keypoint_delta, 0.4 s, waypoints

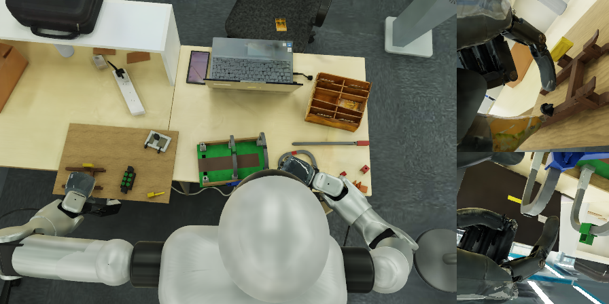R 159 1180 329, -53 75 40, -77 -62 16, 55, tips 24 100 131, 18 160 138, 2 107 74, -19 110 78, -39 109 74. L -513 1269 292, -47 88 2, -5 0 -100, 29, tips 55 -111 115, 58 -147 129, 28 -105 67, 7 -114 72, -12 -119 68. Camera 1323, 0 94 33, 100 0 0

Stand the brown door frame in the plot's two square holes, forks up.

R500500500503503499496496501t500501500i500500500 L503502499500500506500500497t500500500i500500500
